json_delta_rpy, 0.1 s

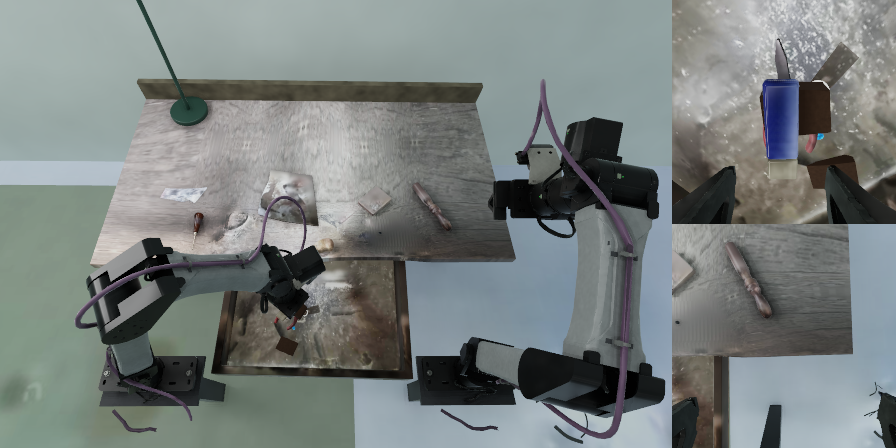R 275 -400 298, 45 -1 -89, 0 -100 1, 90. L 169 63 0, 4 -1 -100, -62 -78 -1, 46. Camera -80 -41 877, 47 -2 -88, 0 -100 2

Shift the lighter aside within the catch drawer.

{"left": {"position": {"x": 0.1, "y": -0.4, "z": -3.1}, "grip": 0.51}}
